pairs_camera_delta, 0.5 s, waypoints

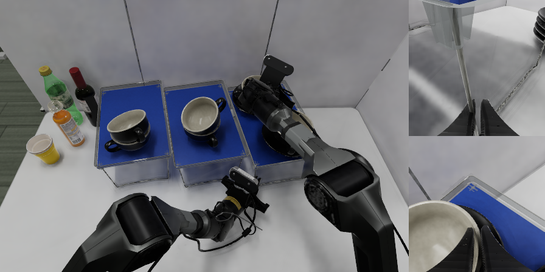R 207 -130 769, 44 -20 88, 81 52 -28, 6. L 153 133 773, 60 -37 71, 77 50 -39, 5. Camera 732, 0 -61 -79

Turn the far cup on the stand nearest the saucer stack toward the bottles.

R: position x=-2 y=+5 z=-4 rotation rx=+0.1 ry=+3.6 rz=+3.9 grip=-6 | L: position x=+0 y=+1 z=+2 rotation rx=-0.4 ry=-0.1 rz=+0.4 grip=-5
